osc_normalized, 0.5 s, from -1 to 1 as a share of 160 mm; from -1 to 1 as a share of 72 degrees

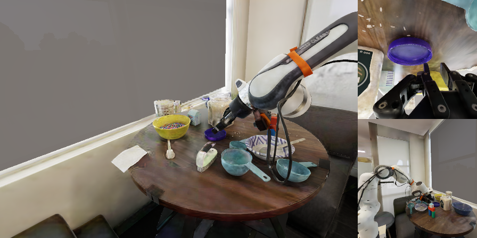R 666 61 57, 65 17 -74, -24 97 1, 27. Camera 302 599 374, 68 -63 -38, -70 -70 -9

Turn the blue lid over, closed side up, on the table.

[0.095, 0.035, -0.121, -0.002, -0.011, -0.096, 0.41]
